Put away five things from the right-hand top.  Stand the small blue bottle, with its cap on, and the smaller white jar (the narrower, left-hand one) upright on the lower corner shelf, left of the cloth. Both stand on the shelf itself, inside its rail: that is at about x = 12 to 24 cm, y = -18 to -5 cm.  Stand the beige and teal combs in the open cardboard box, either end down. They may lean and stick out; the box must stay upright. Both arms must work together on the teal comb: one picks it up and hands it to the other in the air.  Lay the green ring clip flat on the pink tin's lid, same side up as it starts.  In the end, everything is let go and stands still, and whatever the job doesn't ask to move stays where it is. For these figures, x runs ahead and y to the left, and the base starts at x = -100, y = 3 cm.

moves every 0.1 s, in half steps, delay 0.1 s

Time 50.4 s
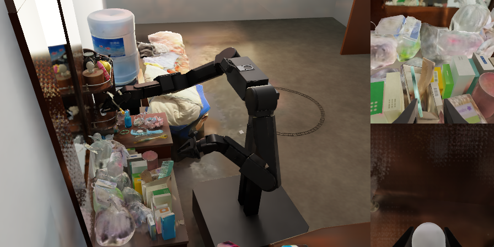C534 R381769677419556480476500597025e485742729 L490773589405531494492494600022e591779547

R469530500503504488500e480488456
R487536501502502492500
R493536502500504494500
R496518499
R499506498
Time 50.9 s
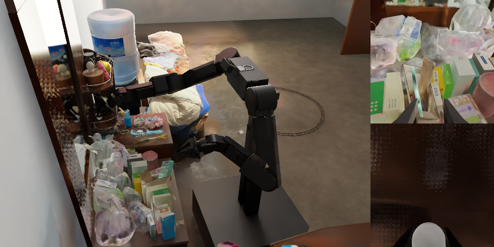C534 R375776676424563483478500597025e480739720 L490773589405531494492494600022e591779547

R500500494
R502500492
R502500492
R500498492
R500496492
R500498494
hold
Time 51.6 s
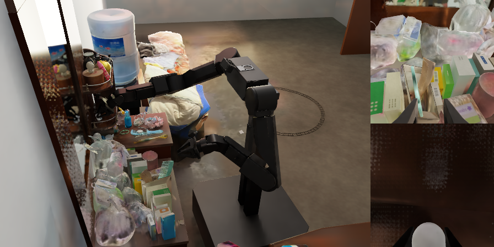C534 R375776676424563482478500597025e480739720 L490773589405531494492494600022e591779547

hold
hold
hold
R500500502500500500521
R500500502500500500521
R500500500500500500514
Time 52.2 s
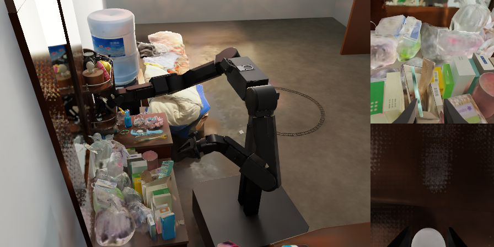C534 R375776676424563482478500597037e480739720 L490773589405531494492494600022e591779547

hold
hold
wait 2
R512488503499500504505
R523478508499500506505
R539466508497496512508
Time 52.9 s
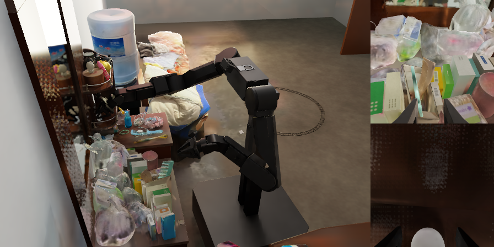C534 R376775675424562482478501598047e481740721 L490773589405531494492494600022e591779547

R545460526498500516506
R560460523497500522505
R574462509496496526500
R592472511497500522500
R601476526498508518500
